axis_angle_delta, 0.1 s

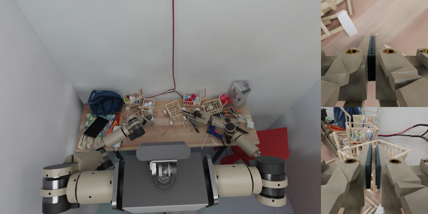R 504 -157 134, 52 82 -24, 85 -52 7, 4. L 484 59 33, 34 -33 -88, -67 -74 2, 0. Camera -147 7 1267, 52 -1 -85, -4 -100 -2

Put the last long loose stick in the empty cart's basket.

right position: 0.0 0.0 0.0; gripper: 0.2
left position: 0.0 0.7 0.2; rotation: -0.06 -0.06 -1.00 8.6; gripper: 1.8
